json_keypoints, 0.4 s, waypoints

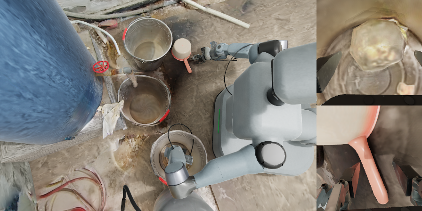R 224 -494 31, 62 1 -79, -79 -1 -62, 51. L 226 277 66, -29 11 -95, 17 98 6, 101. Camera 408 255 1516, 3 -24 -97, -99 -11 0
{"right": {"points": [149.7, -495.7, 125.9, 251.7, -494.1, 53.3, 195.5, -494.9, 9.4]}, "left": {"points": [261.2, 264.3, 180.3, 236.2, 336.8, 69.8, 215.4, 217.4, 62.9]}}

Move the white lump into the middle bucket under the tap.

{"right": {"points": [149.8, -495.5, 125.9, 252.0, -493.9, 53.4, 195.2, -494.7, 9.1]}, "left": {"points": [254.2, 267.2, 159.6, 229.3, 339.9, 49.3, 208.3, 220.5, 42.2]}}
